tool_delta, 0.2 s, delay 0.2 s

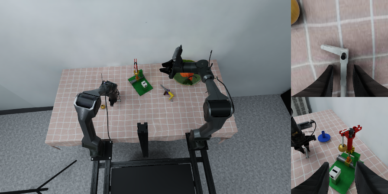R 89 724 568, -85 42 33, 37 1 93, 32. L -241 994 497, -9 99 9, 8 -9 99, 22. Camera 1011, -2 89 46, 100 2 0

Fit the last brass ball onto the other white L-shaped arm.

R500500500500500500501 L518482465517479501502
